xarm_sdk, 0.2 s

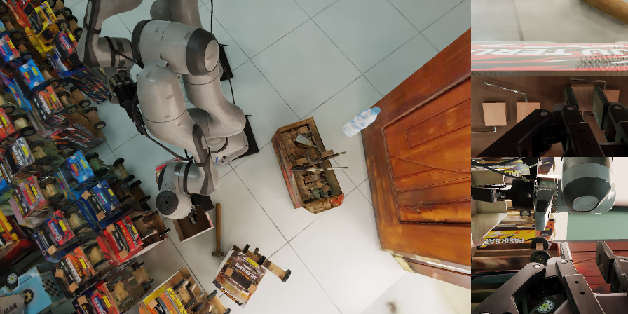R 233 144 318, -14 99 5, 1 -5 100, 29. L 165 449 106, -6 5 -100, -11 99 5, 20. Camera 13 528 1229, -7 -20 -98, -95 30 1
right.set_servo_cartesian([232.5, 144.2, 318.2, 87.2, -0.4, -171.6])
right.set_gripper_position(277)
left.set_servo_cartesian([165.1, 448.8, 105.9, 176.8, -3.0, -173.3])
left.set_gripper_position(191)

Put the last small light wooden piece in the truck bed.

right.set_servo_cartesian([232.4, 144.2, 318.2, 87.3, -0.5, -171.7])
right.set_gripper_position(281)
left.set_servo_cartesian([164.9, 449.2, 101.2, 176.7, -3.1, -173.3])
left.set_gripper_position(35)
